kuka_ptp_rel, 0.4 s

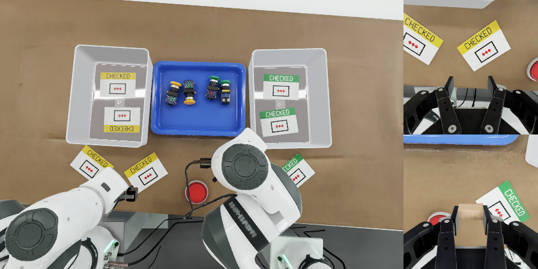R joints 15 -4 27 -127 4 122 38, 366 -54 132, -4 0 -100, 6 -100 0, 35. L joints -36 -43 0 -161 1 118 -37, 267 243 142, 0 0 -100, 6 -100 0, 62. Camera 403 12 805, 6 1 -100, 7 -100 0

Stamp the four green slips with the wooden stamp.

R: PTP_REL {A1 2.22, A2 0.67, A3 2.87, A4 -1.82, A5 0.40, A6 2.33, A7 4.75}
R: GRIP(0.5)
L: GRIP(61.7)
